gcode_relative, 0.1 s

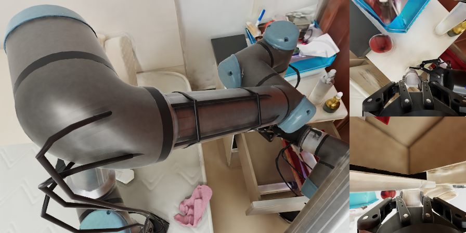R 525 -25 23, 41 88 -23, -91 42 0, 51. L 524 -21 70, 0 0 -100, -37 -93 1, 42. Camera 66 5 752, 43 31 -85, 35 -92 -16

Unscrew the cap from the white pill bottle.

T1 G91 G1 X0.0 Y0.0 Z0.0 A0.0 B0.0 C0.0 S11.7
T2 G91 G1 X0.4 Y-2.3 Z1.8 A-2.1 B0.9 C-0.3 S2.1
